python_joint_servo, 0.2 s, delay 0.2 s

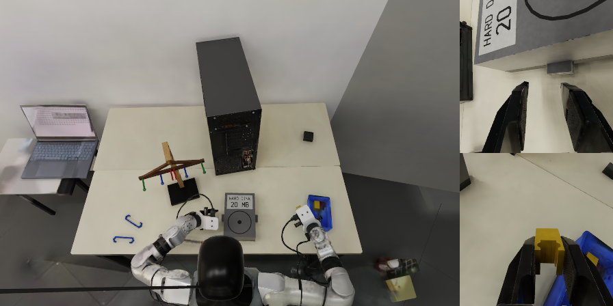R joints 28 -89 -8 -10 63 -1 9, 293 -293 102, 84 19 -51, 38 -88 29, 20. L joints -36 54 -42 -19 1 20 -36, 295 47 51, 43 -62 -65, -83 2 -56, 29. Camera -83 -37 1147, 53 2 -85, -1 -100 -3
right.servo_j([0.489, -1.553, -0.136, -0.179, 1.101, -0.025, 0.150])
right.gripper.move(0.020)
left.servo_j([-0.631, 0.941, -0.736, -0.334, 0.011, 0.347, -0.620])
left.gripper.move(0.029)

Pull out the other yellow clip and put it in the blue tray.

right.servo_j([0.166, -1.674, 0.020, -0.005, 1.420, 0.371, 0.177])
right.gripper.move(0.000)
left.gripper.move(0.028)
